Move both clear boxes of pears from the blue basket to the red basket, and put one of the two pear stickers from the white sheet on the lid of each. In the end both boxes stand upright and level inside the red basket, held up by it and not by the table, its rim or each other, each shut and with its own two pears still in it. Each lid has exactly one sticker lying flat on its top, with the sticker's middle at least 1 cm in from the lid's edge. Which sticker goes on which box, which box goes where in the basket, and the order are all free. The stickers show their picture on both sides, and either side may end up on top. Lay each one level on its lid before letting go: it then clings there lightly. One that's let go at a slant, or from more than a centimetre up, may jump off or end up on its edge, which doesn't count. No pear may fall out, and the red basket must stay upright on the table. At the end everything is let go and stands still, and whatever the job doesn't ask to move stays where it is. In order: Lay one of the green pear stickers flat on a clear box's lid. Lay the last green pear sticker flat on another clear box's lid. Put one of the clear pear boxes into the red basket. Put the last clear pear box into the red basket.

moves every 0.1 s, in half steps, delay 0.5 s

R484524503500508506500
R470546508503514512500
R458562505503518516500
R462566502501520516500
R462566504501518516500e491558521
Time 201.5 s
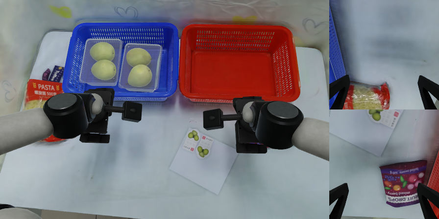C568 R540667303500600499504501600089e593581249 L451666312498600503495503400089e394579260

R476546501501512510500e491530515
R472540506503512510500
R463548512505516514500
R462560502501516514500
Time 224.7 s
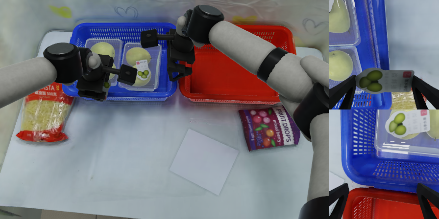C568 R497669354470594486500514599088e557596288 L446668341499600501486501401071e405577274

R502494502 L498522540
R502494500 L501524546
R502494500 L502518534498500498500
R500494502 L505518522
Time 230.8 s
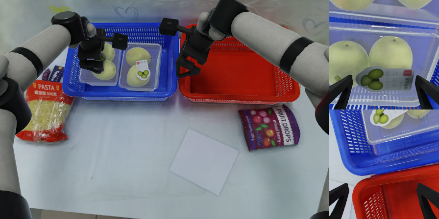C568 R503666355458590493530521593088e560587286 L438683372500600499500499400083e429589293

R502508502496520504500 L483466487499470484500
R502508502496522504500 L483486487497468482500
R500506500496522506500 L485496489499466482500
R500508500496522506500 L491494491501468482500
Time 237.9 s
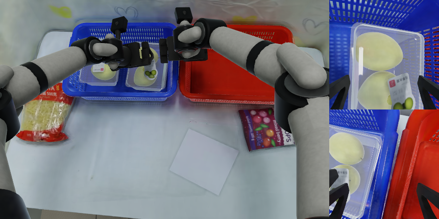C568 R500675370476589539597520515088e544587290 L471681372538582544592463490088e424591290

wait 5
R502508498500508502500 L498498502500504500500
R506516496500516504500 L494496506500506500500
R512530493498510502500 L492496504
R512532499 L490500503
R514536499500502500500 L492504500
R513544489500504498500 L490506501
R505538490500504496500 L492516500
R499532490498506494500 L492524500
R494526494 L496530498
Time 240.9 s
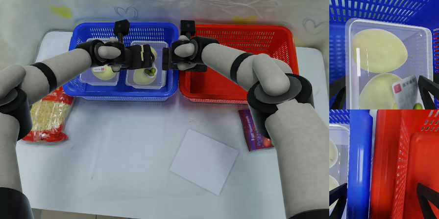C568 R503688370486590542599515501088e537593291 L471686373537582544593464489089e428593292

R476490495498494508500e512502501 L520486495500504494500
R479502489496496506500 L522496493498504494500
R479506487496496504500 L523498491498504496500
R479504487496496504500 L522498493
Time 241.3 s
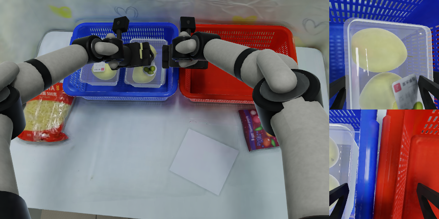C568 R503683370483589542599517503088e539590291 L471682373538582542592464487089e427590291

R477504489496496504500 L520498493
R477504489496496504500 L520498493
R477504489498496504500 L520500493
R477504489498496506500 L520500493
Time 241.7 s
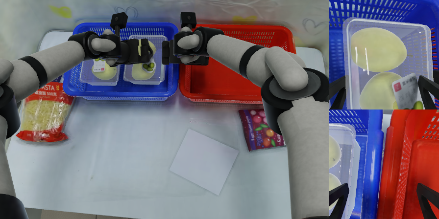C568 R503680371481589542598519505088e541589291 L471679373539581543592463486089e426589291

R477504489498496506500 L520498493
R477504491498496506500 L520498493
R477504491498496504500 L522500493
R479482491498492508500 L521474489498506492500
R483462491499486512500 L521450485497510490500
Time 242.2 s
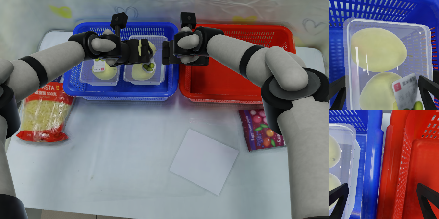C568 R503680371481589542598519505088e541589291 L471679373539582543592463486089e426589291

R484444493499482516500 L523430487499512486500
R486438495499484514500 L523426491499510486500
R486442493499484514500 L521430487499510488500
R484442493499484514500e527474490 L519428489499510488500
R490442495499484514500e527478490 L523426489499510486500
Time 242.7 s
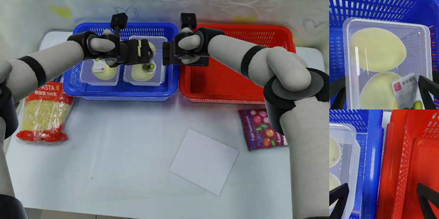C568 R503679370479589541598520506088e542588290 L471677372541582541591462485089e425587290

R494446492499484512500 L525428488499510486500
R513458489498490508500 L545442489499510486500
R527464488498494506500 L558452490499506488500e494502500
R541480487500498502500 L571470490499504488500e498514506
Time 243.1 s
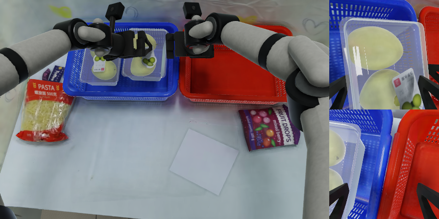C568 R504669370469587539595527515088e547581288 L472665370548579538588457480089e421580287

R547494487500500500500 L575486487499502488500
R541500485500500500500 L573500487497502490500
R547498489500502500500 L577496489499502490500
R548492491502502500500e533496482 L580490491499502490500
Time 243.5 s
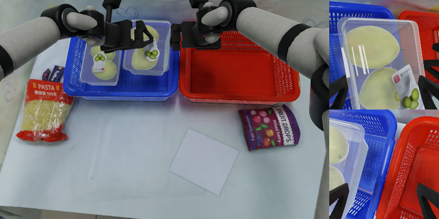C568 R507660369463585536593532520088e552576286 L476654369554576535584451476089e420575285

R548492491502502498500e533498482 L577488489499500490500
R547496489500504498500 L577490489499500490500
R547504487498504498500 L579492487499502490500
R547504485498502498500 L579492487499502490500
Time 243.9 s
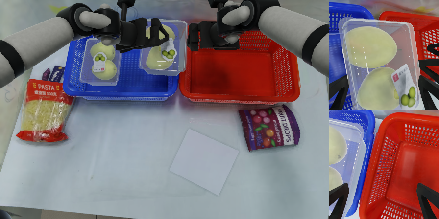C568 R519659368466586537594529518088e558573283 L487652367559573535581446476090e421578287

R547502485498502500500 L579490487499502488500e519528515
R545500485498502500500 L577488487499502488500e521528515
R543496487498502500500 L575492485499502490500
R543496489500500500500 L577494483498502492500
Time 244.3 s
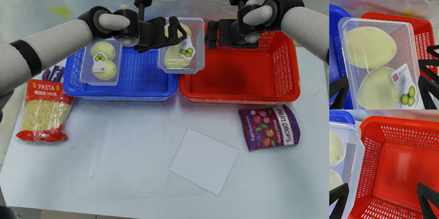C568 R532657367471586541596526514088e564572279 L499651367561570536579443477090e424580289

R548494491500502500500 L579490485497502490500
R548496491500502500500 L579488489499502488500
R544496491500502500500 L575490489499500490500
R542496491498502500500 L575490487497500490500
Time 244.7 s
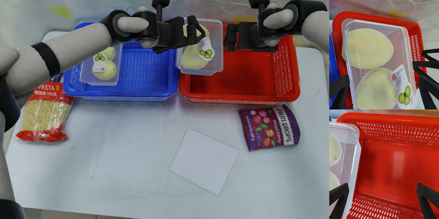C568 R545658365475588541597523510088e568571276 L511651366565566537576438478090e428584292

R544496491498502500500 L577490485497500490500
R544496491500502500500 L577488487499500490500
R543498489500502500500 L577490485499502490500
R544498491500502500500 L577490485497502488500e539530508
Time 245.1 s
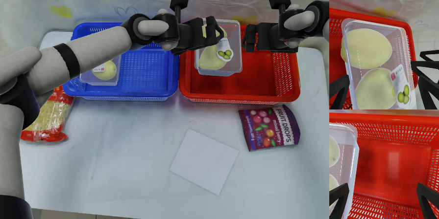C568 R557658364480588543598520506088e571570273 L523650365568563537573435478090e434588294

R544500491498502500500 L577488485499502490500e541532508
R540512492498502500500 L575500485499500490500
R538520492498502500500 L573510485498500492500
R525542490498502502500 L561526488498498492500
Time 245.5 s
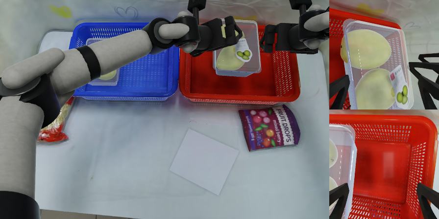C568 R570657363485589544599516502088e573569271 L535650364570560538570431480090e441591296

R518554495498502502500 L554534491500498492500
R508558496 L546538491500498494500
R500550498498498504500 L538534492
R492538502500500504500 L531526490500500496500
